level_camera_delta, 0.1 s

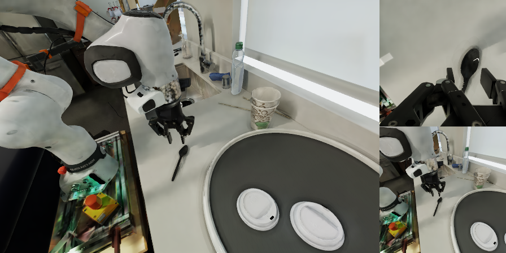R -101 369 345, -3 100 0, 99 3 -10, 40. Camera 435, -10 67 73, 99 15 0

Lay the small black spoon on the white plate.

R499502455499519497499
